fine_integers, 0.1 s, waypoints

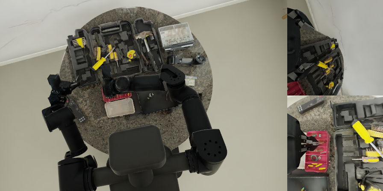R 335 123 66, 1 10 -99, 1 -99 -10, 1. L 460 324 144, 77 -24 -59, -28 -96 2, 107. Camera 194 -41 1270, 7 -2 -100, -18 -98 0
33503,12349,6610,-30366,-144,-93,79,46031,32422,14432,26526,-3675,13474,10660

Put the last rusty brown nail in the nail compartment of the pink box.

33331,12782,5838,-30380,-210,-63,0,46031,32422,14432,26526,-3675,13474,10660
